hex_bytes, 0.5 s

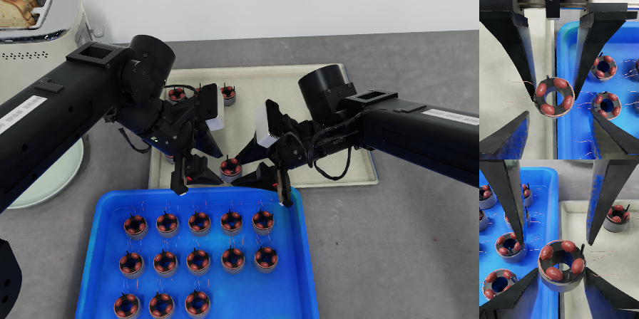R -3 538 364, -83 55 -4, -4 2 100, 35. L -37 516 359, 60 80 0, 4 -3 -100, 48. Camera 604, 0 81 59, 100 0 0

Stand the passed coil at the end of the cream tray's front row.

8109598317DD7F5825C4D6C9AFF78A800800800731
